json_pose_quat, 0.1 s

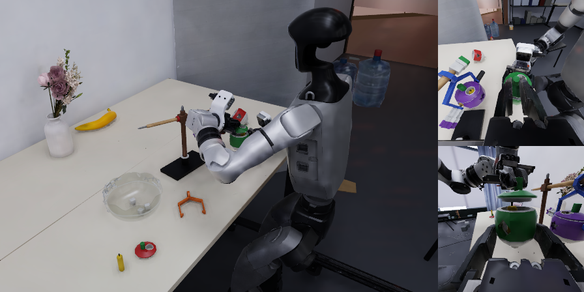R 228 -5 105, 43 88 17, 90 -44 -1, 60. L 235 1 175, -18 -90 -40, -98 19 2, 10. Camera -264 889 718, 46 -72 -52, -84 -54 0
{"right": {"position": [0.228, -0.005, 0.105], "rotation": [0.409, -0.549, -0.337, -0.646], "gripper": 0.060}, "left": {"position": [0.235, 0.001, 0.175], "rotation": [0.426, 0.537, -0.643, 0.342], "gripper": 0.010}}

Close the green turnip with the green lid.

{"right": {"position": [0.228, -0.006, 0.105], "gripper": 0.045}, "left": {"position": [0.235, 0.001, 0.173], "rotation": [0.428, 0.537, -0.643, 0.340], "gripper": 0.000}}
